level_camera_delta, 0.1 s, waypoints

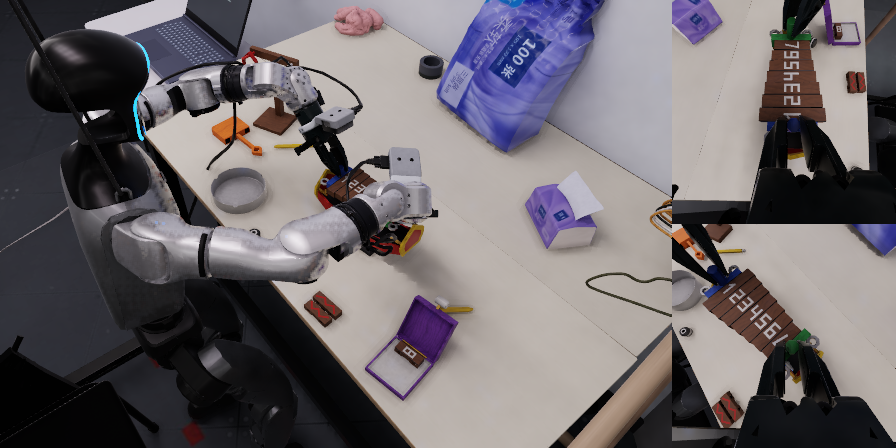R 108 710 673, -2 74 67, 100 1 2, 13. L 9 709 768, 48 74 -47, -68 -1 -73, 14. Camera 851, 0 75 66, 100 0 0

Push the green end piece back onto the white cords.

R502511502499502499487 L502511502500500501486
